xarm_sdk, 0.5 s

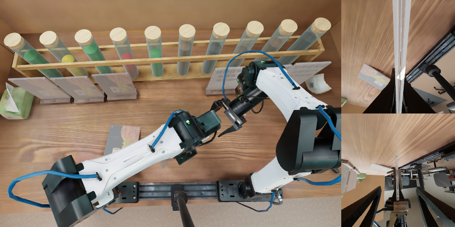R 219 -128 155, -43 66 -62, -85 -53 3, 71. L 142 3 145, -2 5 -100, -86 -52 -1, 6. Camera 62 27 786, 31 -1 -95, -2 -100 0
right.set_servo_cartesian([218.9, -128.5, 154.6, 177.7, 51.9, -59.8])
right.set_gripper_position(649)
left.set_servo_cartesian([142.3, 3.2, 145.5, -179.6, 3.1, -58.8])
left.set_gripper_position(54)

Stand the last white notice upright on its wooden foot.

right.set_servo_cartesian([219.0, -128.5, 156.1, 178.4, 51.6, -59.5])
right.set_gripper_position(656)
left.set_servo_cartesian([142.6, 0.9, 147.4, -179.9, 2.6, -58.3])
left.set_gripper_position(0)
